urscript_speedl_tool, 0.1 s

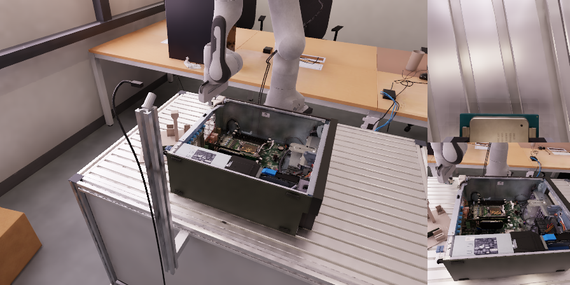R 0 659 1256, 1 100 2, 58 -2 81, 38. Camera 702, 0 59 81, 100 0 0

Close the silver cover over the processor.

speedl(in_tool([-0.009, -0.064, -0.155, 0.00, 0.00, -0.69]), a=5)
rq_move(145)
